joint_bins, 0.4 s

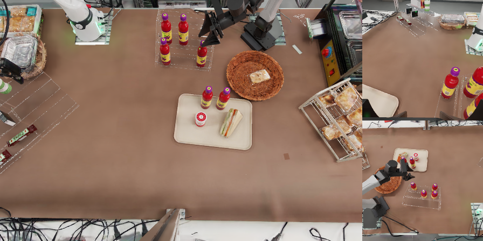R joints 7 79 67 -16 25 13, 411 -13 268, 85 -32 -42, -36 -93 -1, 52. Camera 844 473 1049, -18 -28 -94, -83 56 -1

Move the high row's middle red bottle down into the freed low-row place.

54 116 136 110 48 89 181
